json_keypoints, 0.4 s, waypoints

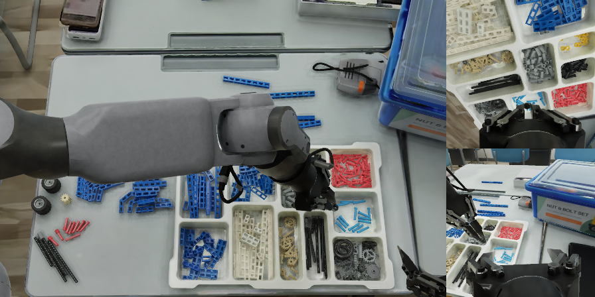R 302 -317 138, 79 22 -56, 26 -97 -2, 88. L 383 -190 62, -12 -52 -85, 97 -25 2, 9. Camera 111 2 997, 38 0 -93, 0 -100 0
{"right": {"points": [206.7, -343.4, 205.3, 288.2, -264.4, 138.8, 315.9, -368.6, 136.5]}, "left": {"points": [397.7, -128.2, 163.5, 397.6, -193.9, 62.0, 369.3, -186.6, 61.5]}}

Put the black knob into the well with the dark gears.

{"left": {"points": [326.1, -162.6, 144.4, 316.9, -236.5, 49.8, 297.6, -231.3, 49.7]}}
